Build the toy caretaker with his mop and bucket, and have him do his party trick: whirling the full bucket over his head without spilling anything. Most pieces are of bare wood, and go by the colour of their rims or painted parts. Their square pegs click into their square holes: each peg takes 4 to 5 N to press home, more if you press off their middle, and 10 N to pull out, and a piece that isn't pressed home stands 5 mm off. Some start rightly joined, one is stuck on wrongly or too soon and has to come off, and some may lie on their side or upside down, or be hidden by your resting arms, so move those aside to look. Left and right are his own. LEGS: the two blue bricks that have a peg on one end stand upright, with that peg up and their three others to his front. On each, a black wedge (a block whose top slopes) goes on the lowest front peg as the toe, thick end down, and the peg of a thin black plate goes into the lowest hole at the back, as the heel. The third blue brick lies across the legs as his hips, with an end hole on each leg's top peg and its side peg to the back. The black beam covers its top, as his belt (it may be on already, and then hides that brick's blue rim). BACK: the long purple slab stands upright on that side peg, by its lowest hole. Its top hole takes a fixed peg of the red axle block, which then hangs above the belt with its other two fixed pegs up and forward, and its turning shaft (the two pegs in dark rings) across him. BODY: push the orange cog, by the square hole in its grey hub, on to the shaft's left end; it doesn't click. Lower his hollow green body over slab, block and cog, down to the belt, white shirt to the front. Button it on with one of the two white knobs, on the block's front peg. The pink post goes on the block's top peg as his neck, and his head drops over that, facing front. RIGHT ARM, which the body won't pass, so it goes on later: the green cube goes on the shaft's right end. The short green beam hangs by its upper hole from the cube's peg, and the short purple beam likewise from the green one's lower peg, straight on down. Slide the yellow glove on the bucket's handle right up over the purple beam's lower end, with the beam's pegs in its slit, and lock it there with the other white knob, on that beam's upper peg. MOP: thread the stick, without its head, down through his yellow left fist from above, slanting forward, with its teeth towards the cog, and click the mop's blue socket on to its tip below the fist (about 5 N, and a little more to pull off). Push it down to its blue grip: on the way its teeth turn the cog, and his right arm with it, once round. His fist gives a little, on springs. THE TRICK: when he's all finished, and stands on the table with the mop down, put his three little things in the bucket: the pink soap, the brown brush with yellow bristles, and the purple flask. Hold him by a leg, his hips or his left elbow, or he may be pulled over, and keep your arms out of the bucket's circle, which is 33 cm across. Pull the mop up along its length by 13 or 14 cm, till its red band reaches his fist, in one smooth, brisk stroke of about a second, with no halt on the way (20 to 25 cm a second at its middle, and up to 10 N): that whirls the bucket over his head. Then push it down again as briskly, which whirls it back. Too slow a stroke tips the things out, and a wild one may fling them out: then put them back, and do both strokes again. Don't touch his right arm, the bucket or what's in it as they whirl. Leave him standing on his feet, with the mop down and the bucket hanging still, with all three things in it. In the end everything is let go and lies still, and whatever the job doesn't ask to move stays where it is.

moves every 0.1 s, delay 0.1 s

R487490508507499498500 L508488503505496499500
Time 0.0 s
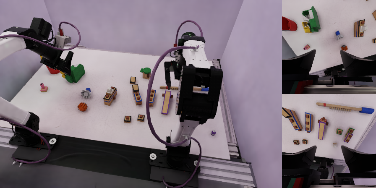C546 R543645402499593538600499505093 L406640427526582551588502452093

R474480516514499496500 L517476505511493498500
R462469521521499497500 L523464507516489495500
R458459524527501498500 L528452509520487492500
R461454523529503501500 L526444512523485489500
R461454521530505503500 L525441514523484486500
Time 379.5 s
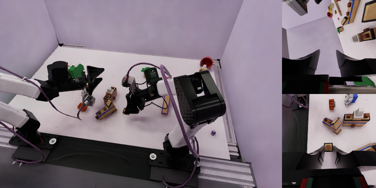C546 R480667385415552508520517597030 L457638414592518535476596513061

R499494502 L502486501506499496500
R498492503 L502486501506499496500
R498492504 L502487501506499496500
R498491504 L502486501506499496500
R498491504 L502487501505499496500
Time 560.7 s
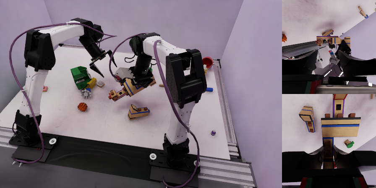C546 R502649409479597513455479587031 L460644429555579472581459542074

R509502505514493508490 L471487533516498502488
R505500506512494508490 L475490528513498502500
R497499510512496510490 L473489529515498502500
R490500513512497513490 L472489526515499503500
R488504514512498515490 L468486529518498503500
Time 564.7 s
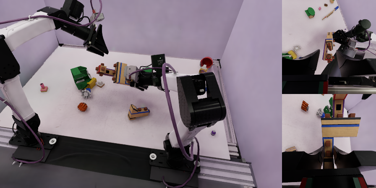C546 R486648413417540539509440579031 L461617428581557514551443436062

R498499501 L521525497492503501500
R498500501 L519524500493502501500
L517522500494502501500
L517521500494502500500
L517522499494502500500
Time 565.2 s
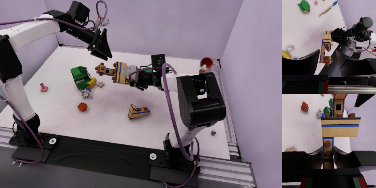C546 R485648413417539539509439579031 L466620425581558508549439438062

L517523499494502501500
L515523501495502501500
L513521502496501501500
L511519504497501501500
R500502500 L511518504497500501500
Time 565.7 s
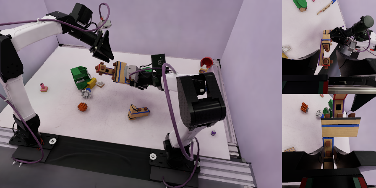C546 R485647414416538539509438578031 L467622424581558505548437439062

R500502500 L511517504
L510517504
L510517505
L510517505
L510517505
L510517505
L510517505
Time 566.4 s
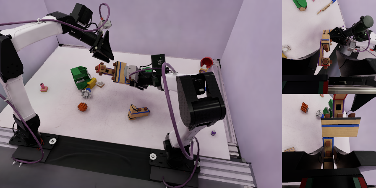C546 R485648414416538539509439578031 L468622424581558505548437439062

L509516504
L506512503
L502504502
L500499502
L499497501
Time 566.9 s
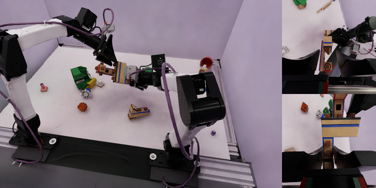C546 R485648414416538539509439579031 L470626424581559503549436441062

L499498501
L499498501
L499498501
L499498500
L499498500
L499498500
L499498500
L499498500
L499498500
L499498500
L505505500499499499500
L511510500498498498500
L514514500497498498500
L513510501498498498500
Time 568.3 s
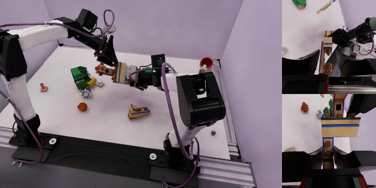C546 R485648413416538539509439579031 L472629424581558502549434442062

L512507504
L511506504
L511506504
L510508503
L509508504
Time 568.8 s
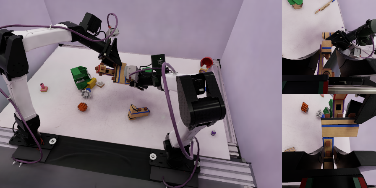C546 R485648413416538539509439579031 L476631423583556501547433443062

L508508505
L507508505
L505507505
L502505505
L500504505
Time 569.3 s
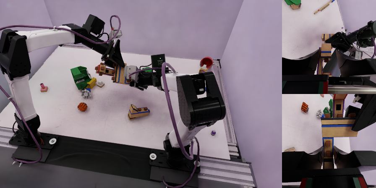C546 R485648413416538539509439579031 L479632423583556502547432443062

L500504504
L500504504
L500504504
L499504504
L499504504
L499504504
L499504504
L499504504
L500504504
L500503503
L500502502
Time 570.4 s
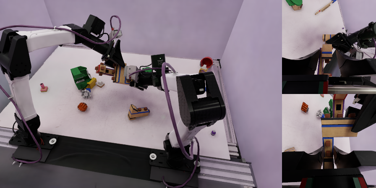C546 R485648413416538539509439579031 L479633424582557503548433443062

hold
hold
hold
L500499500500500500460
L500499500500500500460
L500499500500500500468
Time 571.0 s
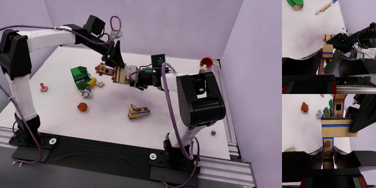C546 R485648413416538539509439579031 L479633424582557503549433444042

L499500501500500500489
L499500501500500500489
L499500501500500500489
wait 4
R500500500500500500519
R500500500500500500519
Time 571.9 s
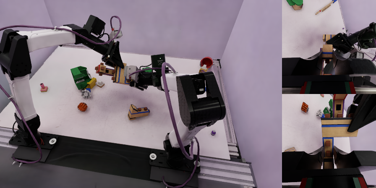C546 R485648413416538539509439579032 L479633424582557503548433444031

R500499500500500500517
L500496498
L500494498
L500494498
L500494498
L500494498
L500494498
R500502499 L500494498
R500502499 L500494498
R500502499 L490495510502497503490
R501502499 L481496522503494506490
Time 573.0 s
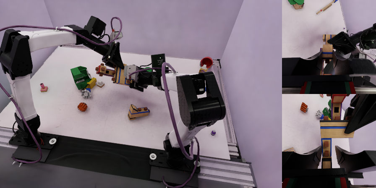C546 R485647414416537539509438578049 L479635425581558503550434444031

R501503498 L473497532504491510490
R501502499 L465490539505490510490
R500502499 L461488539505491510490
R501503498 L458488534504493510490
R501504498 L458482523503497507490
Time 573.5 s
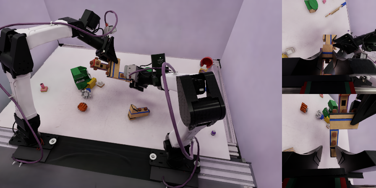C546 R485647414416537539509438578049 L467631435575565513560441446031

R501503498 L460477514501500505490
R501503498 L461473506500502502490
R501503498 L473480501499503501490
R501503498 L475478496501507497490
R501503498 L474476492504511494490
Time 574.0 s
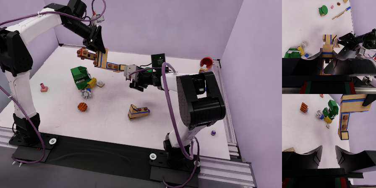C546 R485647414416538539509438578049 L454623441572567517563446445031

R500503499 L477474492505512493490
R500502499 L479473495510514491490
R500502499 L485474494515516490490
R500502499 L491479493518518488490
L493482493521519488490
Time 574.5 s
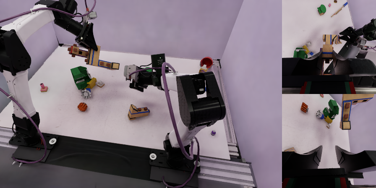C546 R485647414416538539509439578049 L447619441578562512552448432031

R500502499 L495486494522519488490
R500502499 L497490498524519488490
L500493501525518488490
L500495502526518488490
R511498495 L501494502527517488490
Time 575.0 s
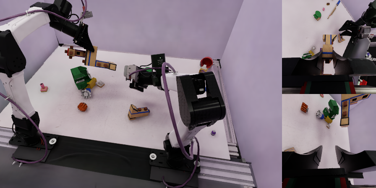C546 R485647414416538539509439578049 L445620440585553509533461414031

R521494491 L501492502528517487490
R532491484496502500500 L501491501529516487490
R538490479492503500500 L500491501529516487490
R527499479485505501500 L501488501523512489490
R517507482479507502500 L502486501516509491490
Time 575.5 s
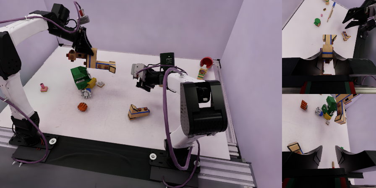C546 R496644410419539543514442580049 L445622440590543507515484403031

R508513484476508503512 L502485500511506493490
R508515486473511504512 L501486499507504494490
R509514487473513503509 L501488498505503495490
R511513490473515502500 L500488497504502495490
R513514490473517502500 L500489497503502495490
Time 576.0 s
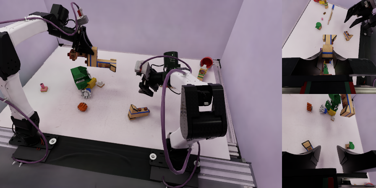C546 R498647405420547538523465591061 L445621441591540507512490401031

R514515490472518501500 L500489496503502495490
R514515489472519501500 L500489496502502496490
R514513489472519501500 L500489496502502496490
R513512489472520500500 L500489496502502496490
R512512488472520500500 L500489496502502496490
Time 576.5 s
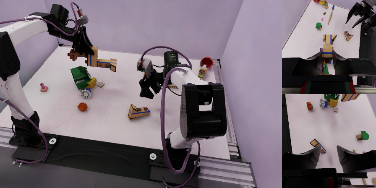C546 R501650401426556537540493591061 L445621441591540507512491401031

R511511488473520500500 L500489496502502496490
R510511487473520499500 L500489496502502496490
R509509487474520499500 L500489496502502496490
R508508488474520498500 L499489497502502496490
R508507488475520498500 L499491498502501497490
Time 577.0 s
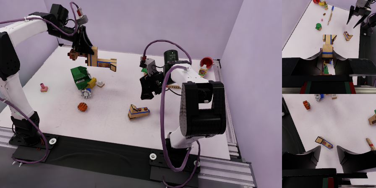C546 R503652396433566534558517579061 L445620440592538506511491401031

R507507488475521498500 L500495499
R505507488475521497500
R503506488475521497500
R502505489476521496500
R503504489476522496500
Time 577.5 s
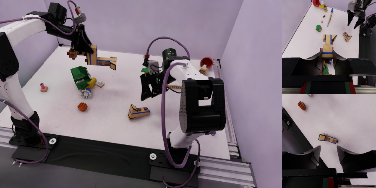C546 R504652393441575529574535557061 L445618440593537507510492401031

R502503490477523495500
R502503491478523494500
R501503492479524493500
R502503493479524493500
R502502494480525492500
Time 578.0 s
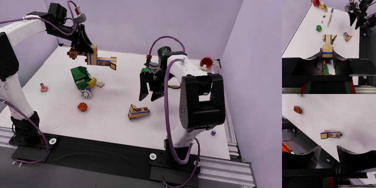C546 R504652390451584523586542529061 L445619440593537507510493401031

R503502495481525492500
R502502495482526491500
R503502495483526490500
R503502495483527489500
R503501496484527489500
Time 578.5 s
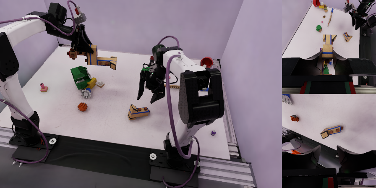C546 R503652388462591519592539500061 L445619440593537507510493401031

R504501496485528488500
R505501497486528488500
R506502497490521490500
R506503498493514492500
R507504499496508493500
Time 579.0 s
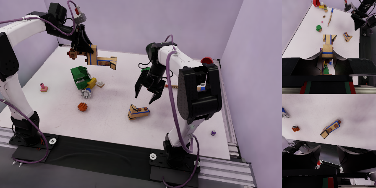C546 R502651387474596514591529469061 L445619440593537507510493401031

R506503499497505494500
R505503500498503495500
R504503500498502496500
R504503501499501496500
R504503501499501496500
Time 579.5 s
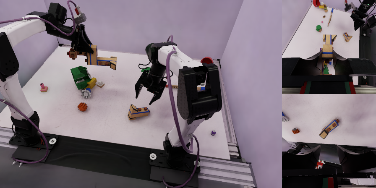C546 R503651387476596513590527465061 L445619440593537507510493401031

R504503500499501496500
R504503500499501496500
R504503500499501496500
R504503500499501496500
R504503500499501496500
R504503500499500496500
R503502500499500497500
R502501501
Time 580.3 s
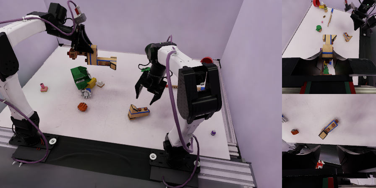C546 R503651387479597513590525465061 L445619440593537507510493401031

hold
hold
R501499500497507497500
R500498500495514494500
R500497500494520491500
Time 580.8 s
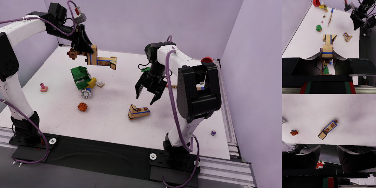C546 R503651387481597512589522461061 L445619440593537507510493401031

R501497500493524490500
R504497500494527489500
R506498500494528488500
R507498500496528487500
R507498500497528487500
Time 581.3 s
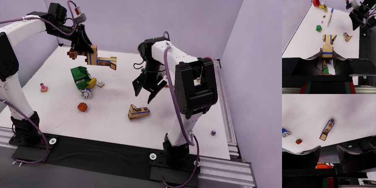C546 R502650388494599510579511440061 L445619440593537507510493401031

R507499501498529487500
R508500502499529486500
R507503504501529486500
R506507504502528485500
R501520505503526486500
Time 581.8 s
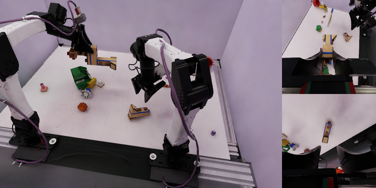C546 R502650390512599509556501417061 L445619440593537507510493401031

R497530505504523487500
R497531505504518489500
R499534502502513492500
R501531501502509494500
R502529499501506496500
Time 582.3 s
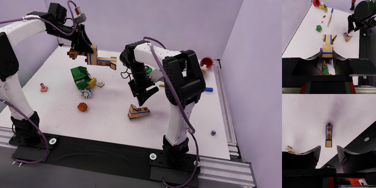C546 R498658392522597509539499408061 L445619440593537507510493401031

R502526497501503496500
R502523497500502497500
R503520497500501497500
R504518496500501496500
R504518495499500496500
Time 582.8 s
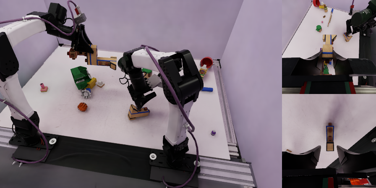C546 R497664392522597510537501407061 L445619440593537507510493401031

R504518494499500496500
R505518495498501496500
R507515495498501496500
R507512495498501496500
R508510494498500496500
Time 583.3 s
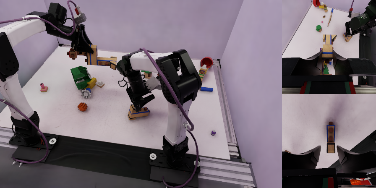C546 R495667392522597510536501407061 L445619440593537507510493401031

R509509493498500496500
R509509492498500496500
R509509492498500496500
R509508492498500496500
R509508493498500496500
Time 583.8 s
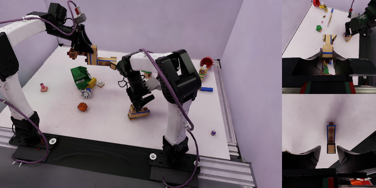C546 R495667392522597510536501407061 L445619440593537507510493401031

R509507493498500496500
R509507493498500496500
R509507493498500496500
R509507493498500496500
R509507493498500496500
R508506494498500496500
R506504496499500497500
R503502498
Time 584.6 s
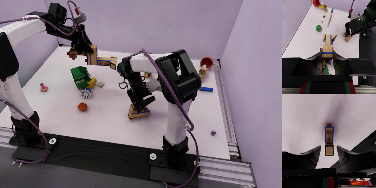C546 R496669391525597509536499407061 L445619440593537507510493401031

R503501498
R502501498
R502501498
R502501498
R502501498
R502501498
R502501498
R502501499
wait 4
R505508501500500499500
R509514502501500498500
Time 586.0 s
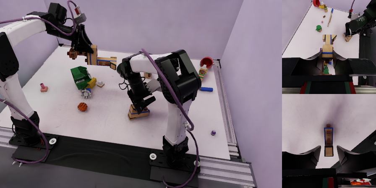C546 R497669390526596509536499407061 L445619440593537507510493401031

R511518504
R507517507
R505514510503499501500
R504512510503499501500
R503511509
